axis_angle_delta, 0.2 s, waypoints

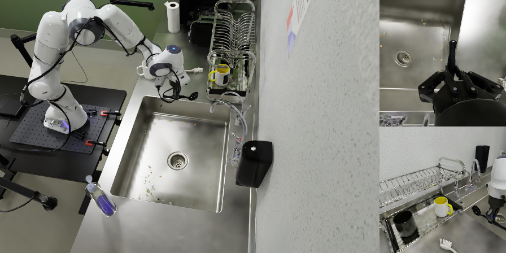R 521 255 56, 0 3 -100, -6 100 3, 26. Camera 751 -725 1194, -9 56 -82, 99 16 0

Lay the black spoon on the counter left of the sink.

position: 0.0 3.3 0.9; rotation: -0.29 0.01 0.96 5.7; gripper: 0.0
